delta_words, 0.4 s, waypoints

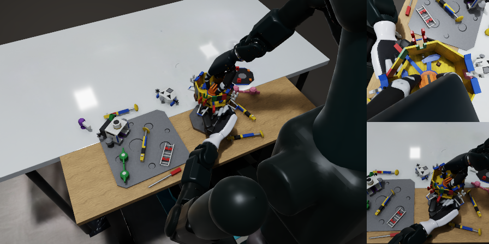R 101 730 728, -32 91 -27, -70 -4 71, 26, tips -32 60 214, -22 101 208, -28 67 143, -46 80 131, -69 89 130. L 107 799 736, -18 -12 98, 95 23 21, 41, tips 6 62 219, 0 122 214, 16 73 153, 34 84 140, 58 94 142. Camera 901, 0 78 63, 100 0 0

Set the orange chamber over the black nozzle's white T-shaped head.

R right 2 up 1 away 4 tipnear 1 ccw 6 tipleft 1 open 2t500500500i500500500 L down 3 tipnear 1 close 41t500499500i500500500
